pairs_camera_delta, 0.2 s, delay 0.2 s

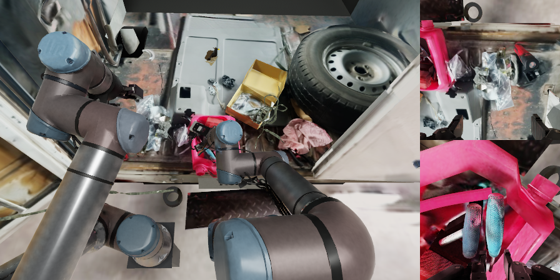R -22 16 973, -27 12 95, -85 44 -30, 25. L -274 -130 714, -2 9 100, -100 -2 -2, 87. Camera 930, 2 -53 -85

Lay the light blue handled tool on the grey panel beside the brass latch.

R: position x=-7 y=+3 z=+24 grip=-1 | L: grip=+1
